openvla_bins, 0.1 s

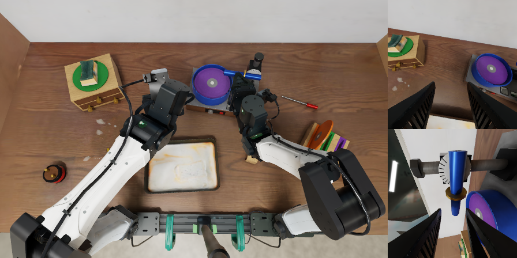R 143 -162 699, -9 -87 49, -3 50 87, 43. L -91 -102 633, -13 -52 84, 98 -19 3, 56. Camera 786, 0 -34 -94

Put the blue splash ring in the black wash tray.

133 134 123 127 128 128 122 140 119 140 112 129 125 123
